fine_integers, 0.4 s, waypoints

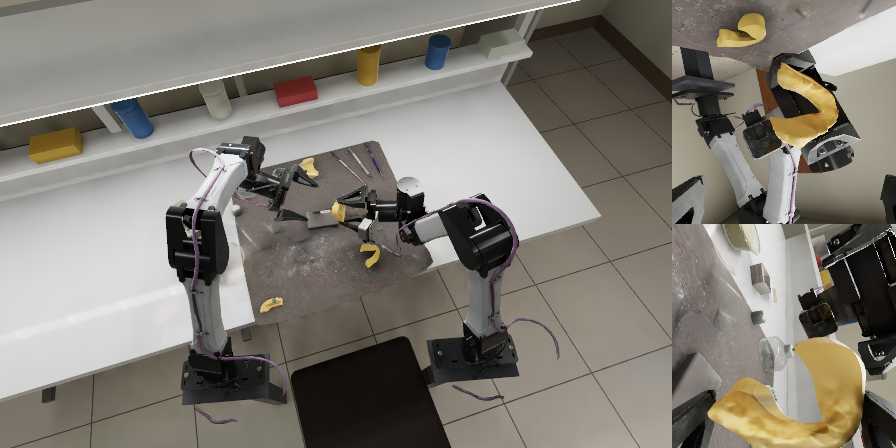R 367 -16 130, 14 98 -10, 29 6 95, 75. L 375 74 184, -21 -87 -44, 92 -33 20, 89. Camera -122 27 980, 47 -2 -88, -8 -100 -2
36707,-1558,13013,-4800,-22108,-20349,7454,37480,7389,18360,18484,11397,-9702,8911

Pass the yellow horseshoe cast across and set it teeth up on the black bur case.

36262,-313,15914,-574,-22463,-22241,6966,37194,7192,19260,18060,11596,-10116,8950
